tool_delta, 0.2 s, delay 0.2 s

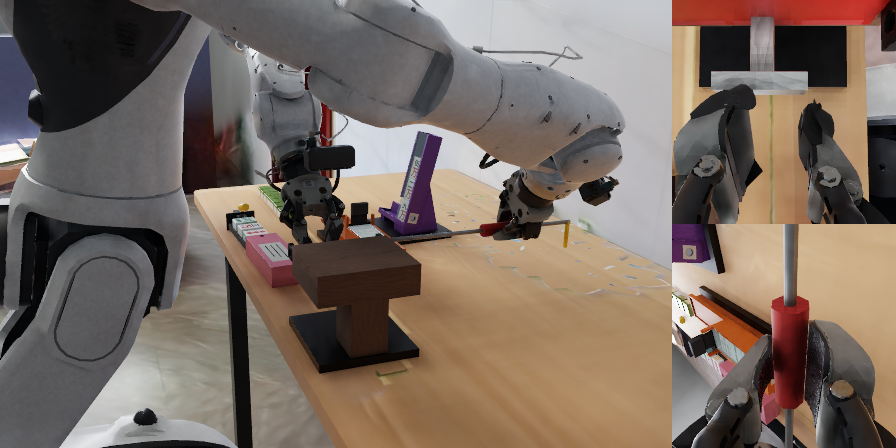R 256 327 989, -13 70 70, 22 71 -67, 18. L -22 347 950, 24 69 -68, -95 1 -32, 23. Camera 442, 0 31 95, 100 0 0

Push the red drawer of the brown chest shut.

R490499500500500498482 L501500501500500500501
